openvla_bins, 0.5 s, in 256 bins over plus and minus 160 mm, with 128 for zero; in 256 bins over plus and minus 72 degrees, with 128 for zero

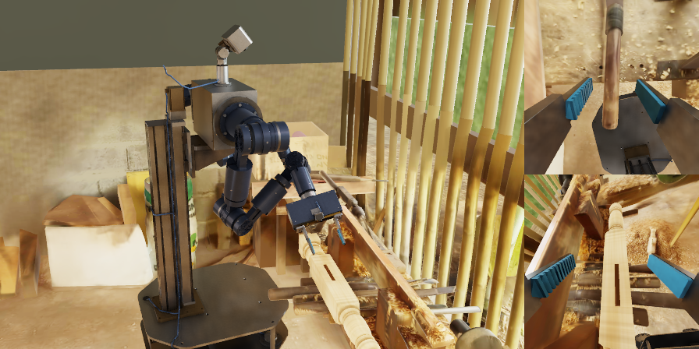R 198 214 1483, 30 85 -43, -95 29 -9, 91. L 161 73 2150, 35 87 36, 10 34 -93, 53. Base. Head -6 52. Camera 914, 0 -94 -34

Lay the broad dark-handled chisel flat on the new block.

128 128 128 128 128 128 250 138 137 131 127 129 128 150 128 128 128 128 128
